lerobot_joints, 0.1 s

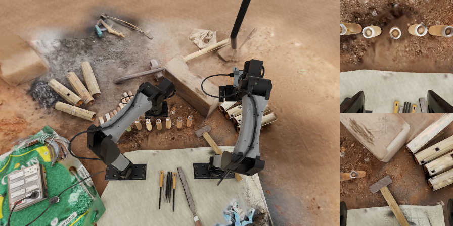R joints -14 76 98 -85 -5 -11, 268 -280 403, 45 -2 -89, -3 -100 0, 98. L joints -40 89 87 -81 -7 -43, 236 59 295, 16 2 -99, 6 -100 -1, 60. Camera -158 -1 1064, 46 0 -89, -2 -100 0
{"right_j1.pos": -13.5, "right_j2.pos": 76.4, "right_j3.pos": 97.9, "right_j4.pos": -85.1, "right_j5.pos": -5.0, "right_j6.pos": -10.5, "right_grip.pos": 100, "left_j1.pos": -39.8, "left_j2.pos": 89.3, "left_j3.pos": 87.1, "left_j4.pos": -81.4, "left_j5.pos": -6.7, "left_j6.pos": -42.9, "left_grip.pos": 61}

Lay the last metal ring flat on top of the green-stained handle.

{"done": true}
